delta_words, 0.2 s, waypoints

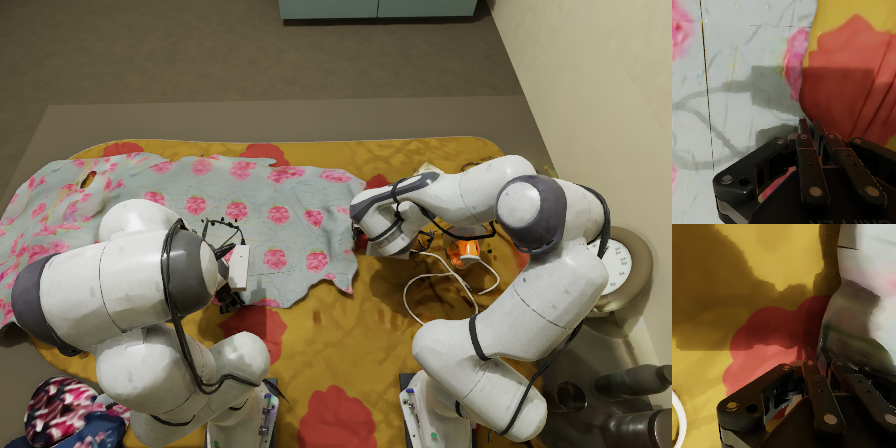R 72 1066 589, -44 86 25, -90 -43 -11, 10. L -276 1068 354, 27 95 -14, 8 -17 -98, 9. Camera 1099, 0 86 50, 100 0 0

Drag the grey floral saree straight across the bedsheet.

R right 3 up 2 away 4 cw 1 tipright 1 close 9 L right 2 down 2 away 2 cw 1 close 9
